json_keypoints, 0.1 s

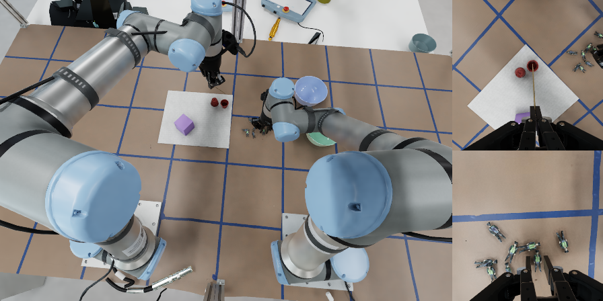R 479 -158 17, 0 0 -100, -2 -100 0, 22. L 554 79 217, -1 1 -100, -70 -71 0, 2. Camera 60 -9 883, 33 2 -94, 8 -100 1
{"right": {"points": [479.2, -158.3, 137.5, 479.1, -137.2, 17.5, 478.4, -178.8, 17.4]}, "left": {"points": [555.5, 77.2, 337.2, 546.1, 70.6, 217.2, 561.7, 86.5, 217.2]}}

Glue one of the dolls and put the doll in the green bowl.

{"right": {"points": [479.2, -158.3, 135.5, 479.0, -137.4, 15.6, 478.4, -178.5, 15.5]}, "left": {"points": [555.8, 77.1, 337.0, 547.0, 71.5, 217.1, 561.0, 85.7, 217.0]}}
